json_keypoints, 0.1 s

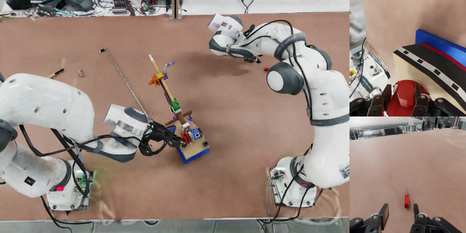R 600 -449 77, -28 -81 -51, -94 34 -1, 40. L 122 -11 142, -20 -78 -59, 65 34 -68, 38. Camera -85 18 1042, 34 0 -94, -1 -100 -1
{"right": {"points": [633.9, -351.3, 138.4, 628.0, -458.8, 77.4, 571.5, -438.6, 76.9]}, "left": {"points": [145.8, 83.2, 212.5, 140.9, -1.0, 122.4, 103.3, -20.8, 161.4]}}

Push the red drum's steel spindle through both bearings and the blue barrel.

{"right": {"points": [634.0, -348.8, 117.3, 624.8, -456.1, 56.5, 569.2, -435.1, 57.0]}, "left": {"points": [143.8, 88.0, 217.9, 145.8, 6.3, 125.4, 105.5, -14.5, 160.7]}}
